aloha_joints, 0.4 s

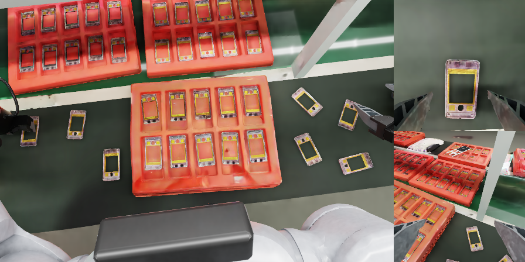R joints 15 57 -10 -128 53 32 51, 249 -396 323, 74 32 -59, 39 -92 -1, 82. L joints 164 65 -67 -75 32 -17 29, 366 471 46, 0 0 -100, 3 100 0, 65. Camera 88 -18 831, 26 -3 -97, -12 -99 0
[2.870, 1.134, -1.173, -1.302, 0.554, -0.304, 0.503, 0.79, 0.253, 0.996, -0.166, -2.238, 0.923, 0.560, 0.885, 0.99]

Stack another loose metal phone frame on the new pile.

[2.898, 1.133, -1.184, -1.270, 0.561, -0.307, 0.512, 0.80, 0.253, 0.996, -0.166, -2.238, 0.923, 0.560, 0.885, 0.99]
